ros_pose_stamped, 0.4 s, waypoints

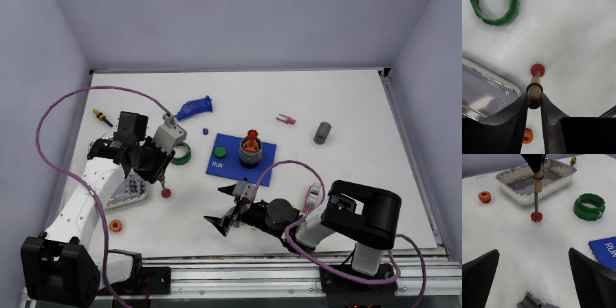R 180 81 111, 42 91 0, 91 -42 1, 85. L 261 233 143, 38 -34 -86, -67 -74 -1, 16. Camera -155 47 969, 50 -1 -87, -1 -100 1
right_pose: {position: {x: 0.1803, y: 0.0812, z: 0.1108}, orientation: {x: -0.596, y: -0.383, z: -0.596, w: 0.378}}
right_gripper: {position: 0.0854}
left_pose: {position: {x: 0.2608, y: 0.2332, z: 0.1431}, orientation: {x: 0.900, y: -0.346, z: 0.248, w: 0.092}}
left_gripper: {position: 0.0155}

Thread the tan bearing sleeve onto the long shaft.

right_pose: {position: {x: 0.1803, y: 0.0812, z: 0.1109}, orientation: {x: -0.596, y: -0.381, z: -0.596, w: 0.380}}
right_gripper: {position: 0.0862}
left_pose: {position: {x: 0.2568, y: 0.2346, z: 0.1374}, orientation: {x: 0.902, y: -0.348, z: 0.237, w: 0.092}}
left_gripper: {position: 0.0000}
